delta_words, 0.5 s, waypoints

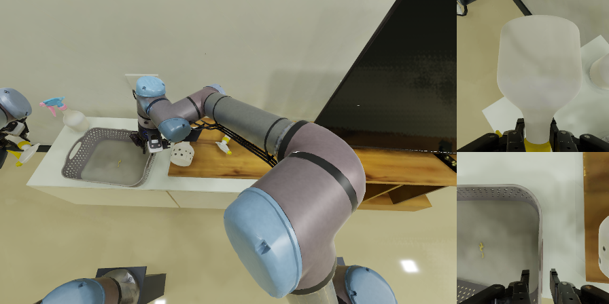R -303 627 387, -32 94 -11, 95 31 -11, 26. L -758 572 387, -16 98 12, 60 0 80, 31. Camera 1177, 2 85 53, 100 -2 0

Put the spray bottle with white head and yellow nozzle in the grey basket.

R right 35 up 15 near 7 tipaway 1 cw 2 open 25 L right 40 down 4 away 4 ccw 14 close 21
